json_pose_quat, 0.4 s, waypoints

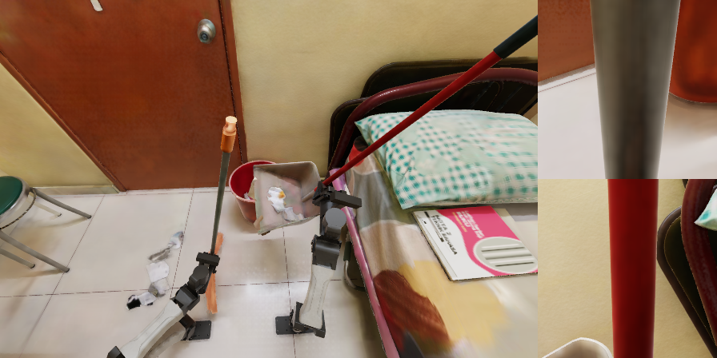R 374 -330 587, 97 -18 16, -11 -93 -36, 16. L 279 139 185, 94 -13 -30, -21 -95 -25, 15. Camera -86 -115 1209, 62 -3 -78, -5 -100 0
{"right": {"position": [0.374, -0.330, 0.587], "rotation": [0.073, -0.622, 0.175, -0.759], "gripper": 0.016}, "left": {"position": [0.279, 0.139, 0.185], "rotation": [0.035, -0.791, 0.161, -0.589], "gripper": 0.015}}

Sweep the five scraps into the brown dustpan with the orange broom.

{"right": {"position": [0.415, -0.350, 0.578], "rotation": [0.028, -0.579, 0.226, -0.783], "gripper": 0.000}, "left": {"position": [0.291, 0.190, 0.202], "rotation": [0.077, -0.798, 0.051, -0.595], "gripper": 0.000}}
